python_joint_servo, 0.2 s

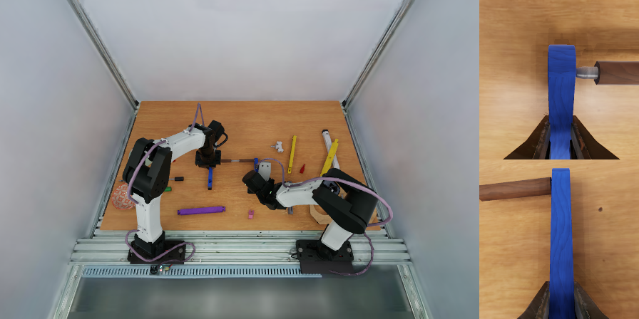R joints 53 99 37 8 30 45, 285 -72 25, 70 10 -70, 0 -99 -14, 14. L joints -27 117 83 -55 0 -28, 338 130 37, 1 0 -100, 1 -100 0, 14. Camera -107 4 858, 51 0 -86, 0 -100 0
right.servo_j([0.926, 1.723, 0.647, 0.133, 0.528, 0.791])
right.gripper.move(0.014)
left.servo_j([-0.477, 2.039, 1.445, -0.963, -0.004, -0.492])
left.gripper.move(0.014)

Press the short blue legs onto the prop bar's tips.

right.gripper.move(0.000)
left.servo_j([-0.480, 2.033, 1.436, -0.961, -0.001, -0.492])
left.gripper.move(0.000)
